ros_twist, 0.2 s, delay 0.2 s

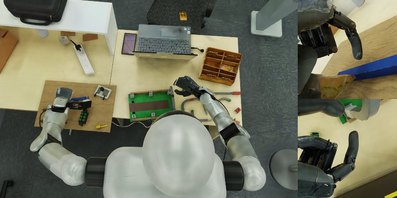R 473 -87 111, -8 79 -61, 99 13 4, 26, tips 27 110 126, 18 142 135, 2 107 74, -19 110 78, -39 109 74. L 414 520 27, -3 27 -96, -98 -18 -2, 28, tips 55 -112 115, 58 -146 129, 28 -105 67, 7 -114 72, -12 -119 68. Camera -21 46 1323, 33 1 -94, 3 -100 0

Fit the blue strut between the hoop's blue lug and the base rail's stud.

right_twist: {linear: {x: 0.000, y: 0.000, z: 0.000}, angular: {x: 0.00, y: 0.00, z: 0.00}}
right_gripper: {position: 0.031}
right_thumb: {thumb_x: 0.000, thumb_y: 0.000, thumb_z: 0.000}
right_index: {index_x: 0.000, index_y: 0.000, index_z: 0.000}
right_middle: {middle_x: 0.000, middle_y: 0.000, middle_z: 0.000}
right_ring: {ring_x: 0.000, ring_y: 0.000, ring_z: 0.000}
right_little: {little_x: 0.000, little_y: 0.000, little_z: 0.000}
left_twist: {linear: {x: -0.002, y: 0.004, z: -0.014}, angular: {x: 0.00, y: 0.00, z: 0.00}}
left_gripper: {position: 0.027}
left_thumb: {thumb_x: 0.000, thumb_y: 0.000, thumb_z: 0.000}
left_index: {index_x: 0.000, index_y: 0.000, index_z: 0.000}
left_middle: {middle_x: 0.000, middle_y: 0.000, middle_z: 0.000}
left_ring: {ring_x: 0.000, ring_y: 0.000, ring_z: 0.000}
left_little: {little_x: 0.000, little_y: 0.000, little_z: 0.000}
